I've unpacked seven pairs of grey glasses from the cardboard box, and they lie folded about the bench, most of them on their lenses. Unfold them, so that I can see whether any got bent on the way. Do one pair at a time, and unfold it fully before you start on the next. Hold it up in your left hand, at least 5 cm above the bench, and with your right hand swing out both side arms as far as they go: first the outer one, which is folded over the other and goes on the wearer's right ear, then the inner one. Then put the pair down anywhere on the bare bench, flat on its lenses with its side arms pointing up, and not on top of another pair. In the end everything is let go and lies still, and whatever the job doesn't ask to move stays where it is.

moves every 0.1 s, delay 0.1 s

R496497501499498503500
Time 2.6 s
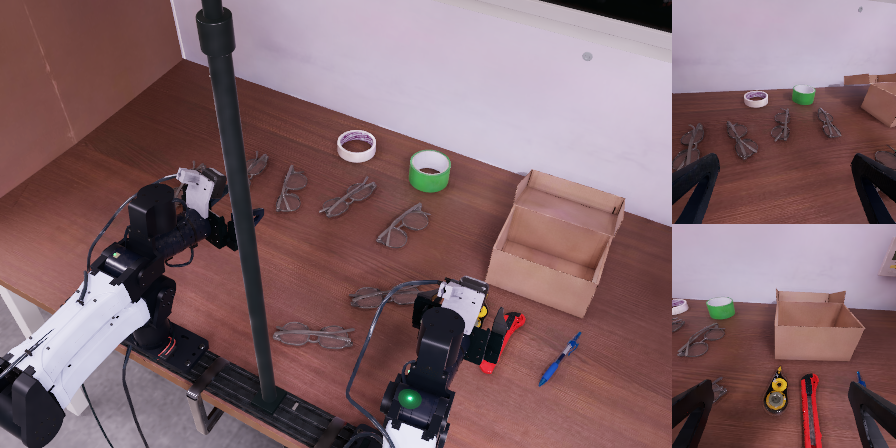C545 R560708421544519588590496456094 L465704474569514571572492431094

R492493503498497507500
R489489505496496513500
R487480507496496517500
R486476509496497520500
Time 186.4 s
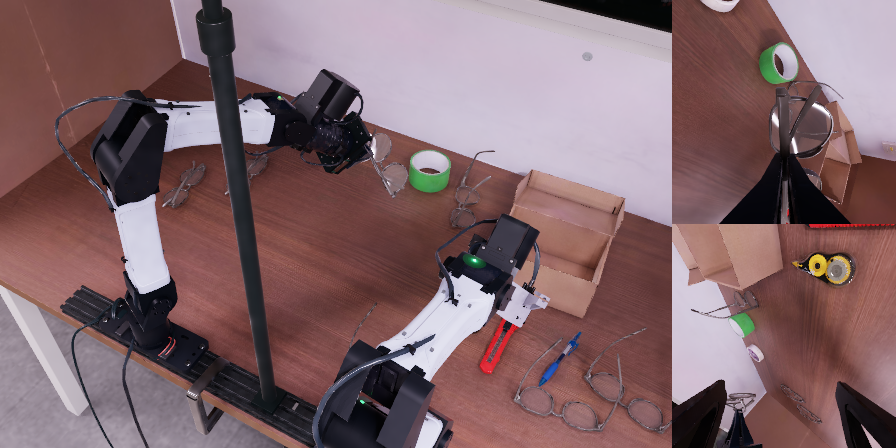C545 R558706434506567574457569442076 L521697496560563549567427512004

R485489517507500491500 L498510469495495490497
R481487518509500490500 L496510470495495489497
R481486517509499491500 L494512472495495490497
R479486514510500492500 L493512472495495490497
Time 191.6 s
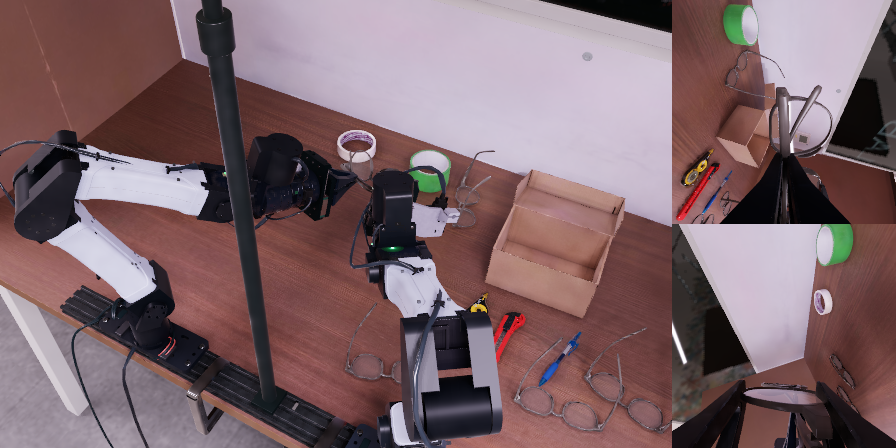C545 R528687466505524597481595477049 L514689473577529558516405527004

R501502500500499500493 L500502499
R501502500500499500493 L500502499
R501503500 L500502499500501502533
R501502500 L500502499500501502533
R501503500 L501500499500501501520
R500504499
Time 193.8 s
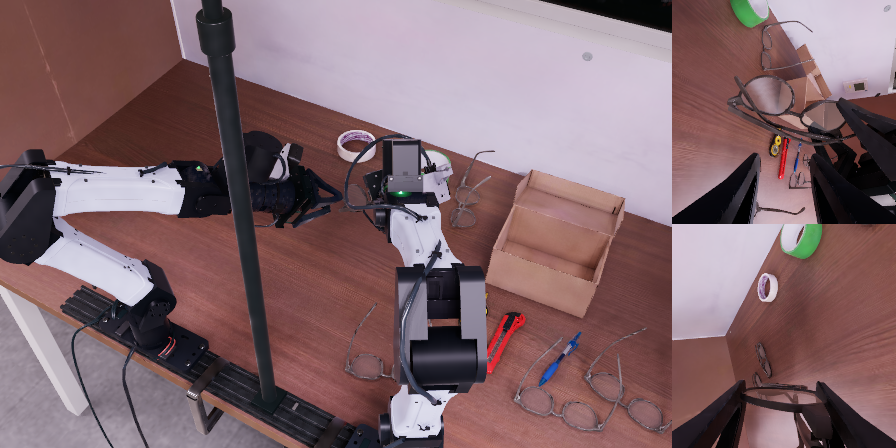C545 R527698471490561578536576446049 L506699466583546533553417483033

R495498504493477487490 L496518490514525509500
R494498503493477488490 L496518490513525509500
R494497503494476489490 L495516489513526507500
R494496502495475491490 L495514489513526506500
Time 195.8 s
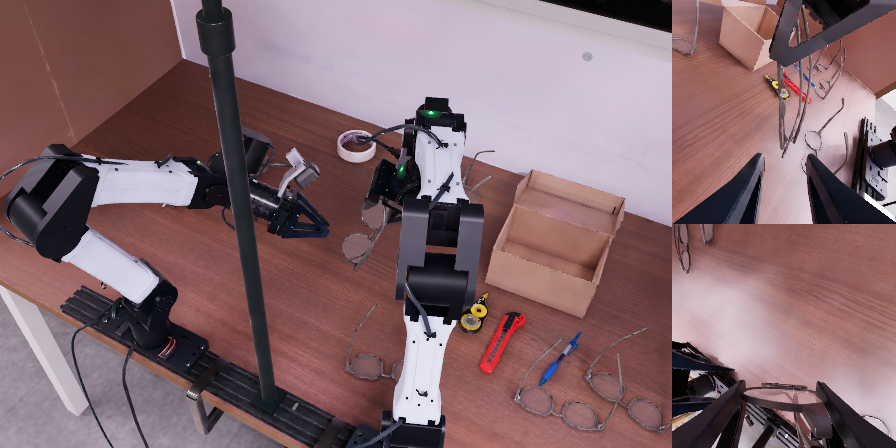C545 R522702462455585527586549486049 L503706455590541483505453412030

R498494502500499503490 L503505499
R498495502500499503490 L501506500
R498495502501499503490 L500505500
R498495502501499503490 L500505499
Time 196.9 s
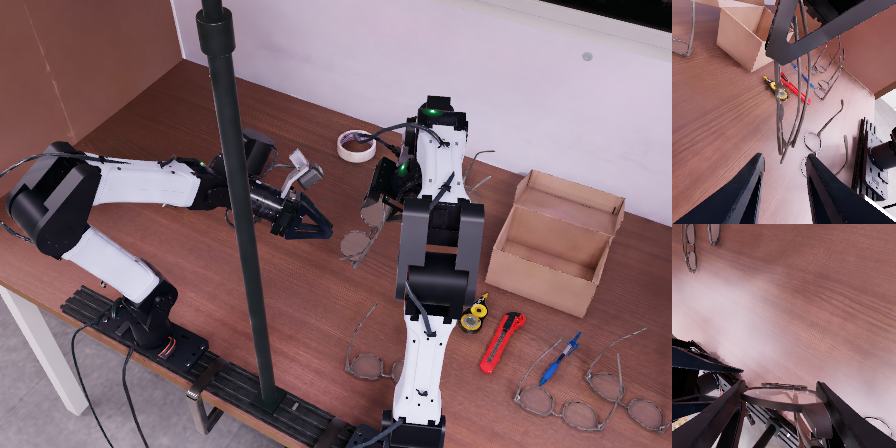C545 R522701463453584527585552488049 L504706455590541483505452412030

L500503499
L500502499
hold
hold
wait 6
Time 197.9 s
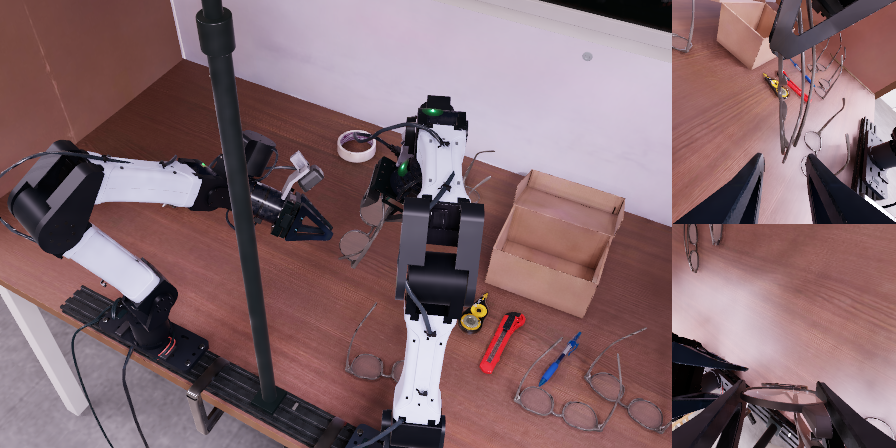C545 R521701463452584527584552488049 L504707455589541483506452413030

L504502499
R500501499 L508506498
L511509498500499500500
L512511498
L511511499499496501500
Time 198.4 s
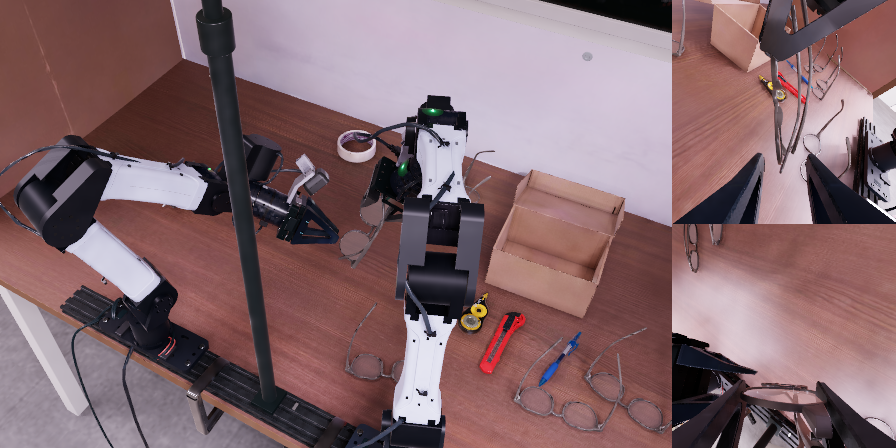C545 R521701463452584527584552488049 L508709453590539481502452412030

L511510500499496501500
L509510501499495501500
L508509501499495501500
L505507502499496501500
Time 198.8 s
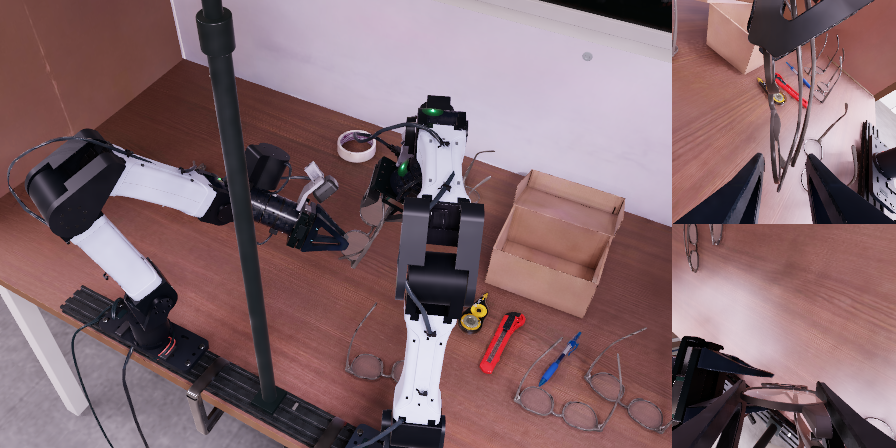C545 R521701463452584527584552488049 L512711452591538482503452412030

L504506502499496501500
L503503504500497501470
L501502504500497502470
L501500504500498501491
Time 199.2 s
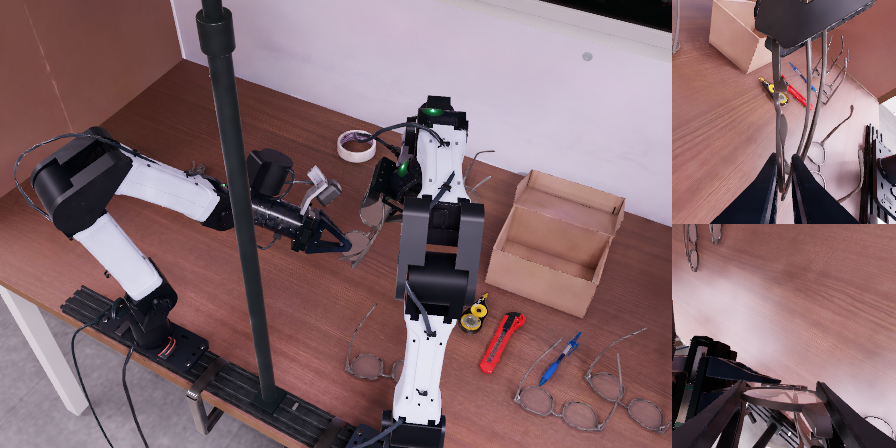C545 R521701462452584526584552488049 L513713453591539485507451413004

L501498501
L501498501
L501498501
R500501500499501500528 L501497501
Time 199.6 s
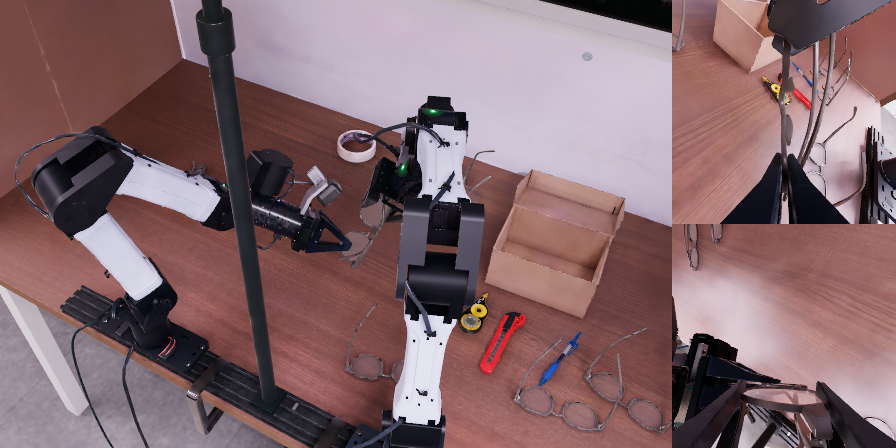C545 R521701463452584526584552488049 L513713453591539485507450413004

R500501500499501500528 L501497501
R500501499499500499517 L501497501
R500500499 L501496501
R503497499 L501497500
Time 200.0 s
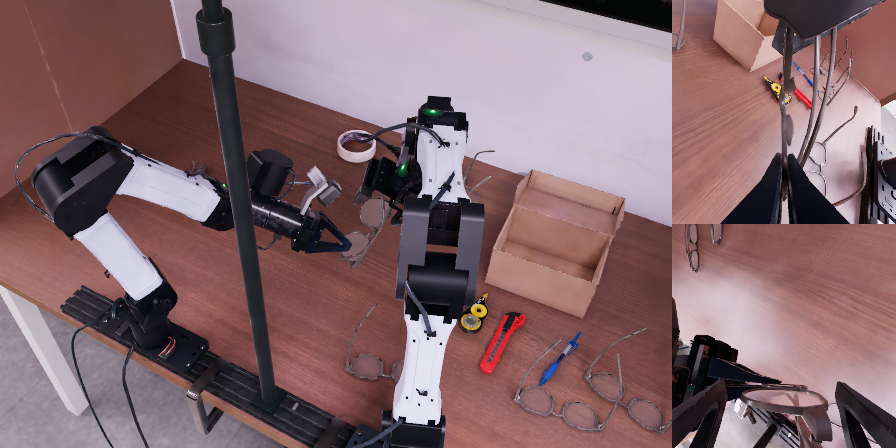C545 R521701463452584527584552488076 L513713453591540485508450414004

R505493499 L501497500
R509485497 L501497500
R513476497 L501496500
R516464493507500497500 L503486504499498498497
R516457488512500494500 L505475507496495496497
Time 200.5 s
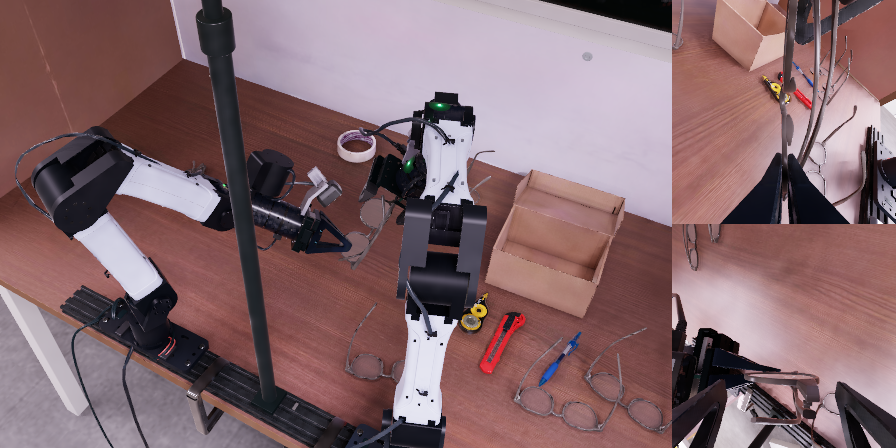C545 R525697461453584526584552485076 L512713452590540485508450414004

R506466484513501494500 L505468511490490496497
R497476483514501493500 L506462514486487496497
R494491483512502494461 L506463515483485496497
R494502484508504494461 L505465515482484496497
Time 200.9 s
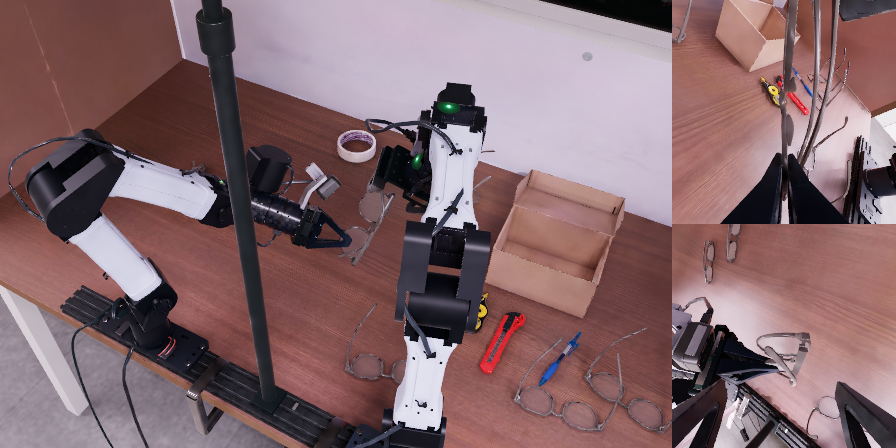C545 R527688457457580541586550492055 L513709453592538487514439422004

R493503485507504495481 L503469514480483497497
R493501485509504495500 L502470514479483498497
R492505491507503497500 L502474514482485498497
R490511496504502498500 L503476513487488497497
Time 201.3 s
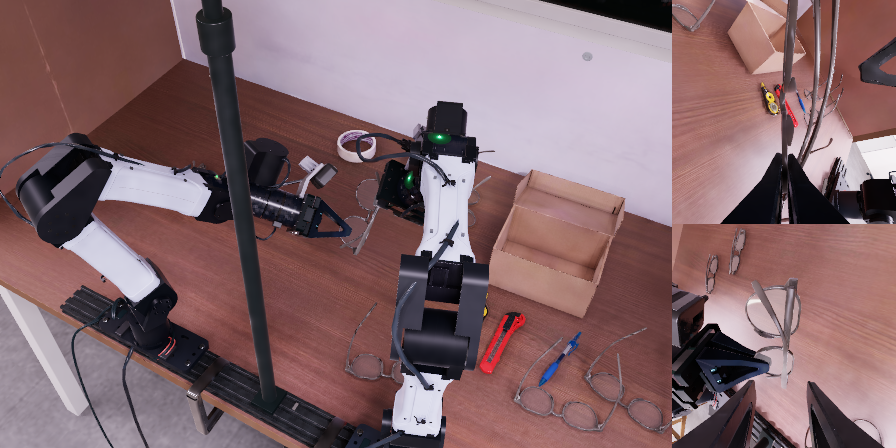C545 R525689454461577551588548495037 L512705455592537491524426438004

R491515500501501499500 L503479512491490497497
R493514502 L503480511495492497497
R496507504500501498500 L503480510499494497497
R496505505 L503479509501496496497
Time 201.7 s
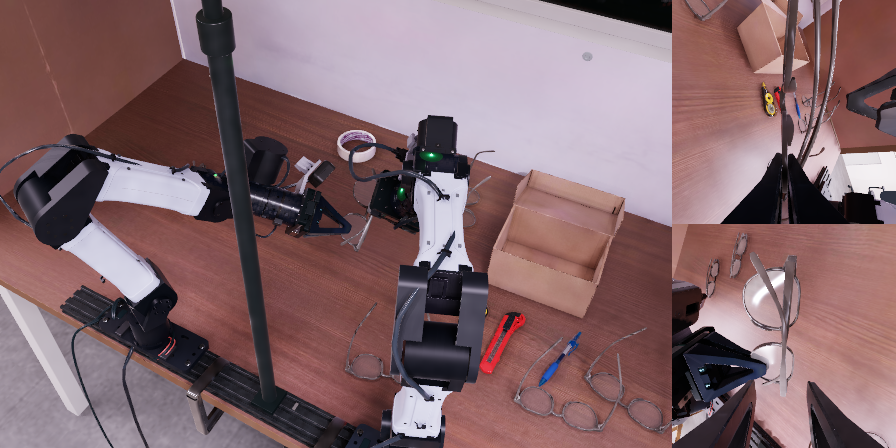C545 R523693455461575554587548496037 L512705456592538494530419449004

R497507505 L504479509502497496497
R497508502 L503482508502497496497
R498507501 L503485507502498497497
R497507500 L503488506502498498497
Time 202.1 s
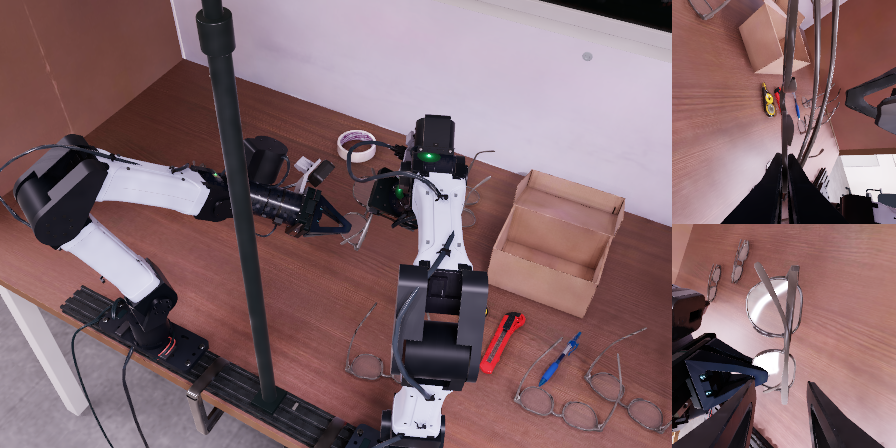C545 R523693457462574555588548496037 L512705456592538494530419450004

R497507500 L503487506502498498497
R497507500 L503487506502498498497
R498507500 L503486506503498497497
R498507500 L503486507503498497497
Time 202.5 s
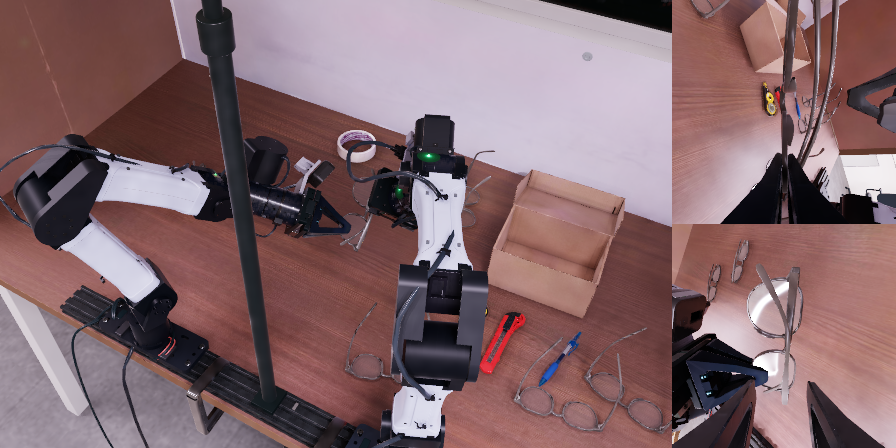C545 R523693457462574555588548496037 L512705456592538494530419450004

R499506500 L503486507503498497497
R499505500 L503486507503498497497
R498504500 L503486507503498497497
R499504499 L503486507503498497497
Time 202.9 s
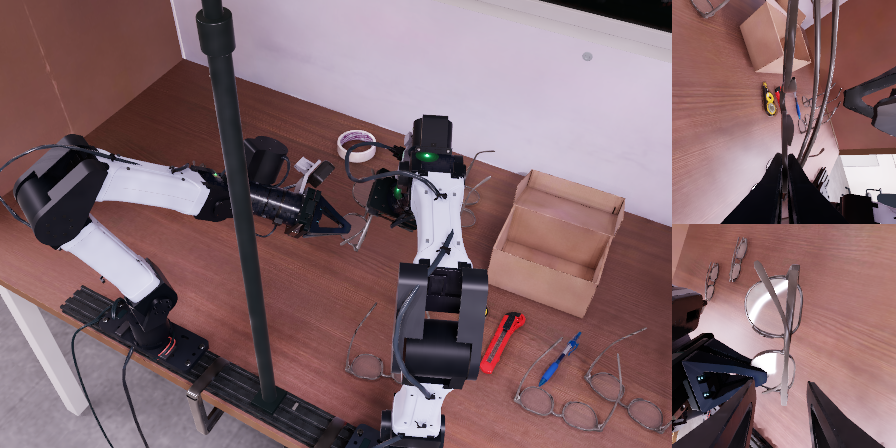C545 R522694457463575554588547495037 L512705456592538494530419450004

R499502499 L503486506503498497497
L502489505502498497497
L501493504
L501495503
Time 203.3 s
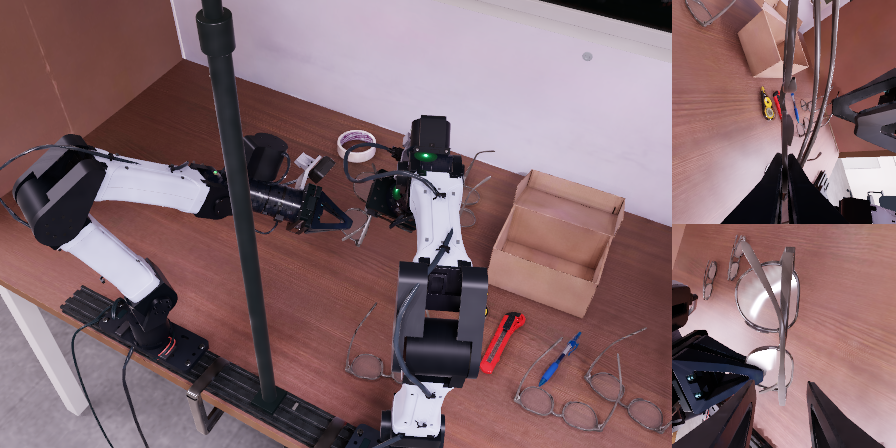C545 R522694457463576554588547495037 L513703457593537495529419449004

L500496502
L500495502
L500495502
L500496502
L500495502
L500495502
L500495502
L500495502
L500495502
L500496502
L501497502
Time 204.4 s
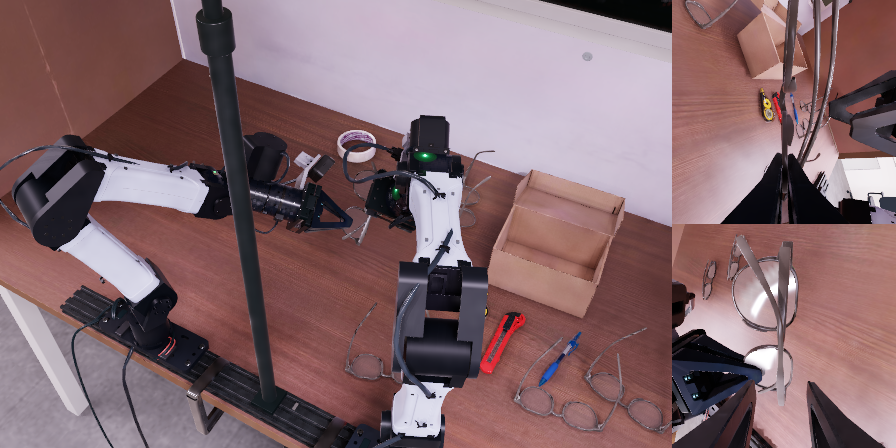C545 R522694457463576554588546495037 L513702457593536496529419449004

L501498502
L500499502
L500499501
hold
R500502502501500500500 L500500501
R500504503501501500500 L500500500
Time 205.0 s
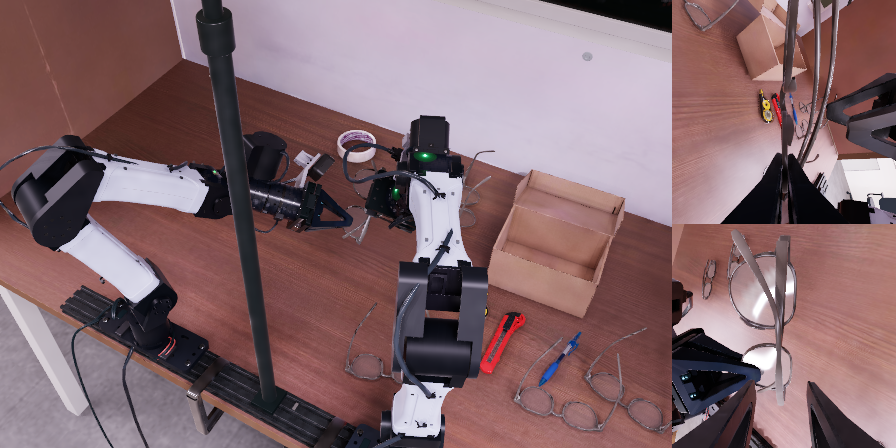C545 R522695456463576553588547495037 L513702458593536496529419449004

R498507506502501501500
R496507509504502501500
R495507509503502501500
R495507507502502501500
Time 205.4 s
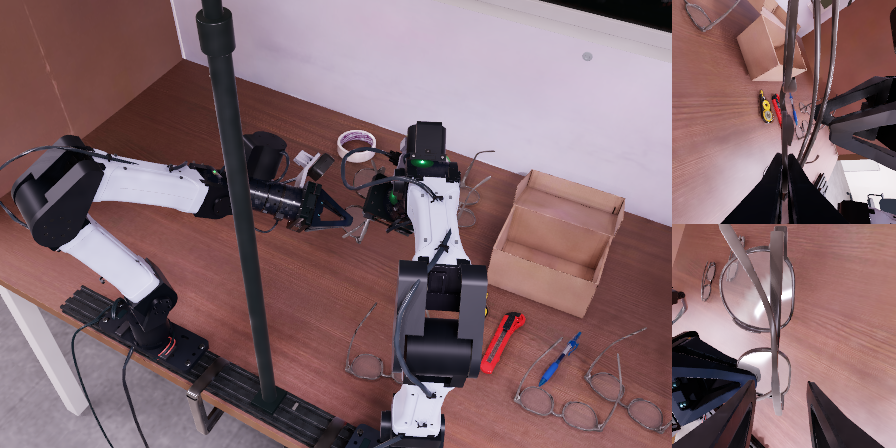C545 R521698458463575555588547495037 L513702458593536497529419449004

R497504507503502501500
R498504505502502501500
R500501503501501501464
R500498503501501500464
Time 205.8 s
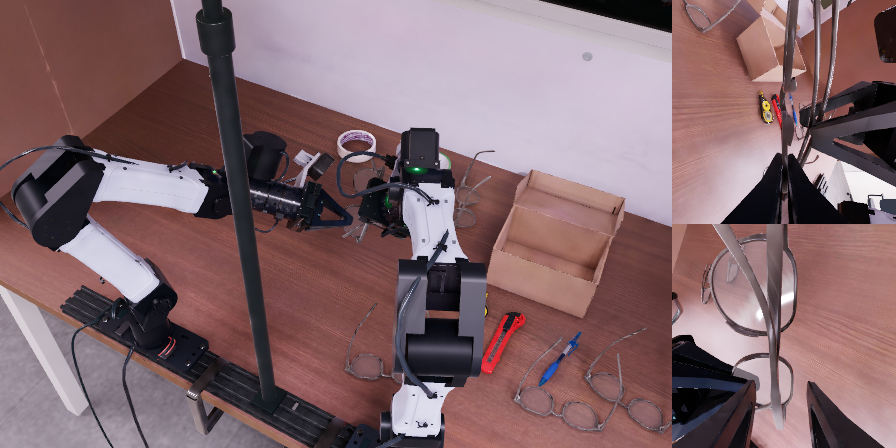C545 R520700459463574556587548494013 L513702458593535497529419449004

R501497503502500500488
R503498503
R503499503501501499504
R503499503
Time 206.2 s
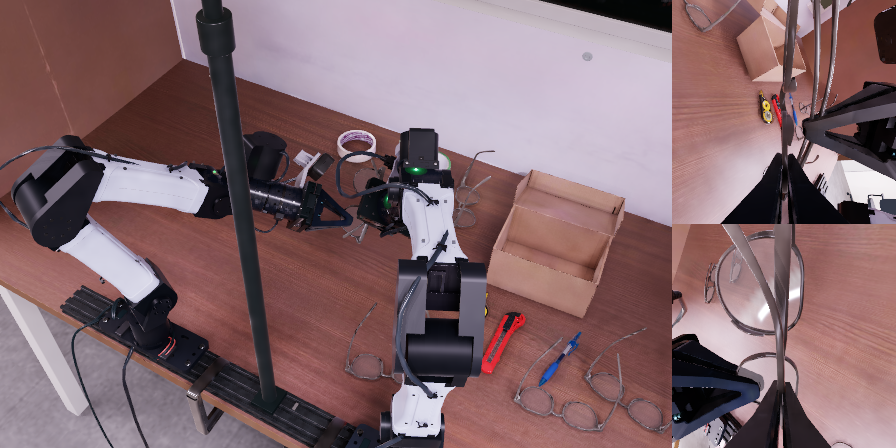C545 R519699459461573556587549495004 L513702458593535497529419449004

R504492501505503498500 L501500499497499501497
R505485499509504498500 L502498498494498502497
R508481495514506497500 L504496496488496503497
R511476493517508496500 L506493496483493503497
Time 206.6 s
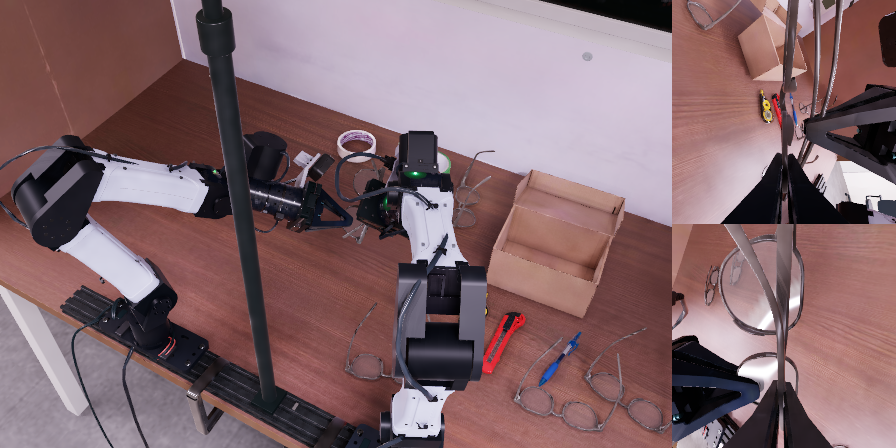C545 R519699458463571561587549496005 L513702457593537496531417453004

R513474492519509495500 L507494496479491504497
R513475492519510495500 L507497497477490506497
R513477493518510495500 L508499498476490507497
R513478493518510495500 L508500498476490507497
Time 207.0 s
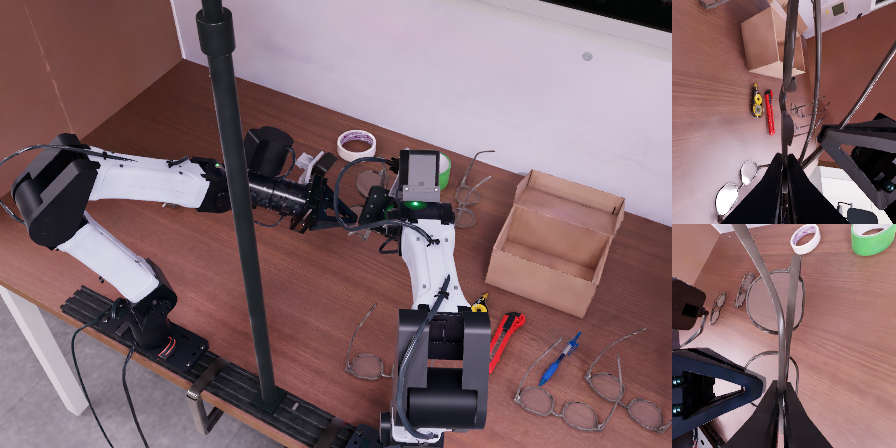C545 R522693455472559576589545498005 L515699456592539496537411474004

R514478494518510495495 L509500498476490507497
R514479494517510495495 L509500498476490507497
R514479495518510495500 L510500499476490507497
R514479495518510495500 L510500498476490507497
